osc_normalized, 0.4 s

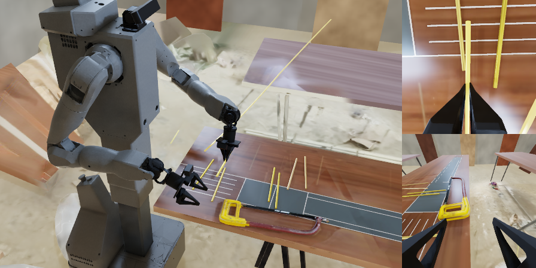R 446 -242 123, 93 -1 -37, -2 -100 -1, 89. L 441 129 32, -2 -32 -95, -100 5 0, 7. Camera 873 -1462 1298, -27 78 -56, 94 33 0

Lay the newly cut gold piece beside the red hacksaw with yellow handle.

[0.000, 0.000, 0.000, 0.000, 0.000, 0.000, -0.98, 0.250, -0.192, 0.063, -0.006, 0.005, 0.064, 1.00]
